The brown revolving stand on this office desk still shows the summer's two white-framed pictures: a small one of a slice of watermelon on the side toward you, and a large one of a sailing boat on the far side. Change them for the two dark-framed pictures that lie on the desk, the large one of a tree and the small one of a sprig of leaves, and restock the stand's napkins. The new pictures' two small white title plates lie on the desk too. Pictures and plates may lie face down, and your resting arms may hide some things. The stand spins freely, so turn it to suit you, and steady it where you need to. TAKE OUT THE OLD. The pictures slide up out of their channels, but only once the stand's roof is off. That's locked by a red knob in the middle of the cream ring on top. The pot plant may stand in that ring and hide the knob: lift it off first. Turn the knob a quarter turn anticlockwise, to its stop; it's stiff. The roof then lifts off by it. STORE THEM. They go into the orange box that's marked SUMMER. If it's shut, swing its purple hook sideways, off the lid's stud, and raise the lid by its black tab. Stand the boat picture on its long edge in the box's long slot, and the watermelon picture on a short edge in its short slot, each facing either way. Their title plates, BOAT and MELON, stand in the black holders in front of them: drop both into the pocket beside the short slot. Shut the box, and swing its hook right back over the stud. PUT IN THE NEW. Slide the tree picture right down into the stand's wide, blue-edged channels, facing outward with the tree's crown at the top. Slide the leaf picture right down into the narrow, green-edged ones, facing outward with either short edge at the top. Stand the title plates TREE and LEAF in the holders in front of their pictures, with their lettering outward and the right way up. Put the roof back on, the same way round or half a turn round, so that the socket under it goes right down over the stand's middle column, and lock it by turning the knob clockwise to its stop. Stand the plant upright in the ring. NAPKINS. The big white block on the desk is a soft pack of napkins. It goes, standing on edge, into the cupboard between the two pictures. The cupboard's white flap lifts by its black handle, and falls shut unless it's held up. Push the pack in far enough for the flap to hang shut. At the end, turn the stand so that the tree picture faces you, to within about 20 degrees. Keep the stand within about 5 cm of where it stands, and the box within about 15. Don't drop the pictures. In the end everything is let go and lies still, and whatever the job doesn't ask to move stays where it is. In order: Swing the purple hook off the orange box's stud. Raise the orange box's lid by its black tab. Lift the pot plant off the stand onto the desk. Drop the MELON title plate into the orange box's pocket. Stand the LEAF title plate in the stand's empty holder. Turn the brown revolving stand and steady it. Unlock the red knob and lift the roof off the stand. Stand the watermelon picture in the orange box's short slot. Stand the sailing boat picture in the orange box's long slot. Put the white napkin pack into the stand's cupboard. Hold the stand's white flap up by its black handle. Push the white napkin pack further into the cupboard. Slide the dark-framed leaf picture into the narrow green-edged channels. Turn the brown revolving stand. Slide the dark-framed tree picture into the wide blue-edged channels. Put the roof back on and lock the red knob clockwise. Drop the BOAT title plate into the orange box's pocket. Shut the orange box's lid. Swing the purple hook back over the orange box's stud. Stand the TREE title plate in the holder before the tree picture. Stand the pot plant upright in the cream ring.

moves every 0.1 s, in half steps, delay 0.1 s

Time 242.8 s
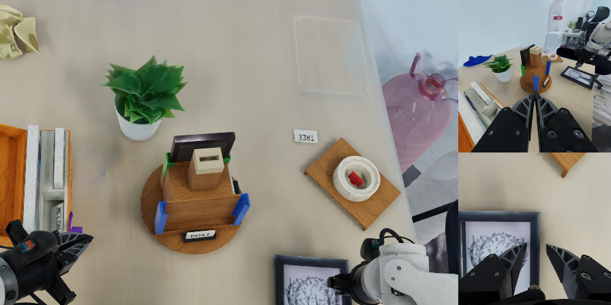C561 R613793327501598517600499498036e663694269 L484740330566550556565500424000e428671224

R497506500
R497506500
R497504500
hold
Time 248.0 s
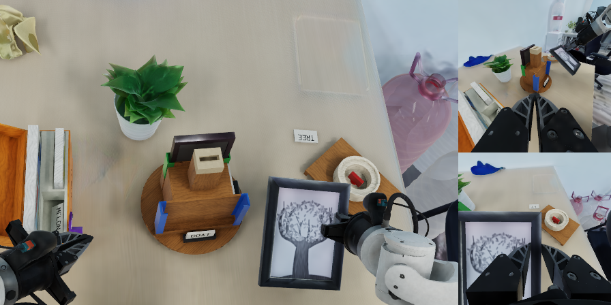C561 R600759353497578563600504500018e664691268 L484740330566550556565500424000e428671224

R463474542531490505490e496518510
R457472539534490505490e496522510
R451470533535488506490e493526513
R437460528538484509490e493526513
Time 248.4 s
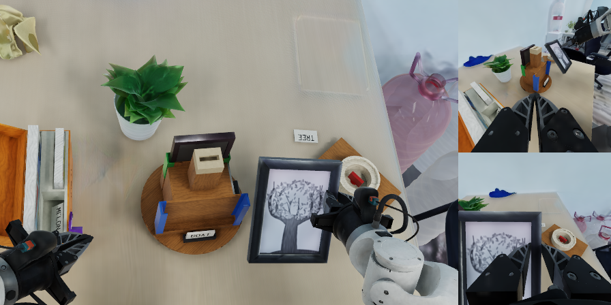C561 R592752363491558581600505508018e663695271 L484740330566550556565500424000e428671224

R432452521538482509490e492528511
R427446510540480511490e492530511
R426442501540480513490e490530510
R425446489536480512490e492528509
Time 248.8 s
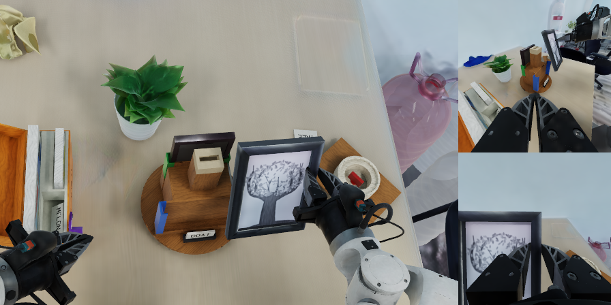C561 R579739368476529593597507523018e661700273 L484740330566550556565500424000e428671224

R429446481534480511490e490528507
R433446474533480512490e492524506
R444454471526482511490e493522502
R454464472520484508490e494518500
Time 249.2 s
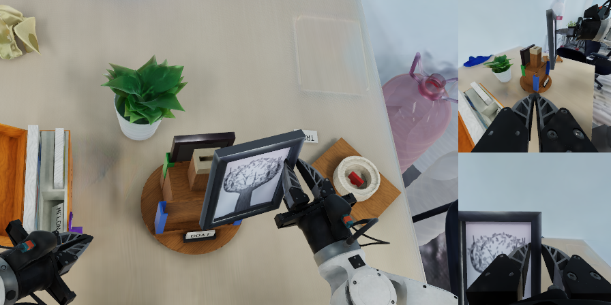C561 R565726364462502592592506538018e660705274 L484740330566550556565500424000e428671224

R466474478516488507490e496514501
R480488486509494506490e496508501
R493496493e499504501
R499500499
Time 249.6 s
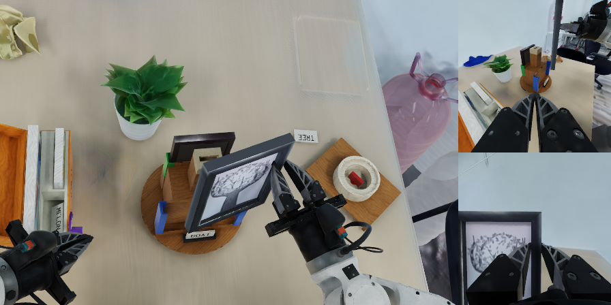C561 R559721361455492589589506545018e659708275 L484740330566550556565500424000e428671224

hold
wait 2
R497504503501502499490e496510504
R492514509503510500490e480540514
R482526510504520501490e458578523
